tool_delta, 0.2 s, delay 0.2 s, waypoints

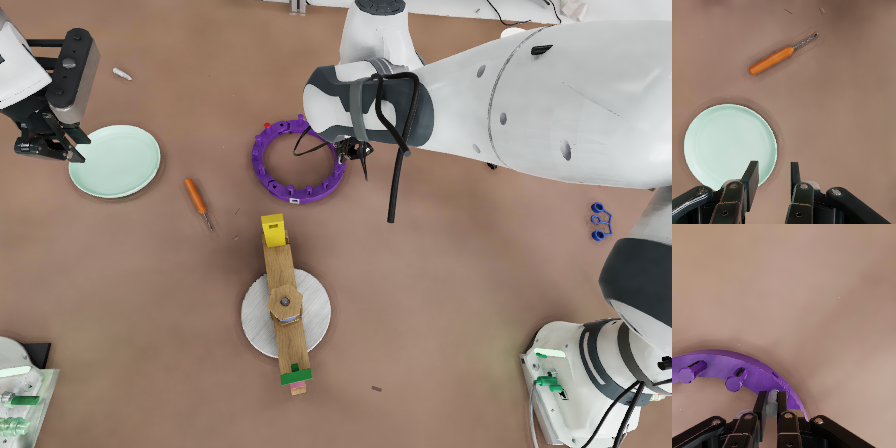R 82 657 447, -1 100 -1, 67 0 -74, 13. L -358 497 323, 0 100 -1, 5 -1 -100, 31. Camera 706, 10 92 39, 99 -10 0

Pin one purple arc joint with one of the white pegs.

R500499500501500499490 L501497501500500500501
